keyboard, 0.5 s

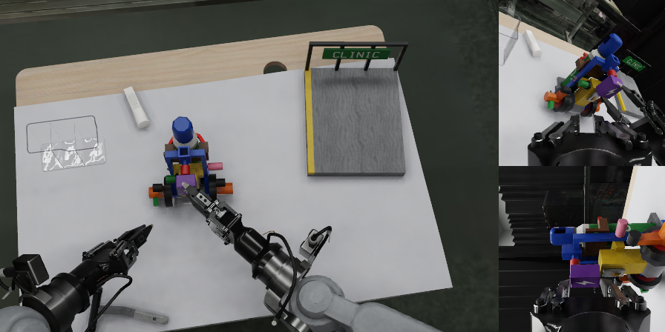R -105 1129 373, -75 -1 66, -1 100 0, 44. L -180 1136 308, 52 50 69, 78 -61 -14, 17. Camera 1270, 0 94 35, 100 0 0

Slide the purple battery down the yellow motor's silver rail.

R> f11 x44 L> x1
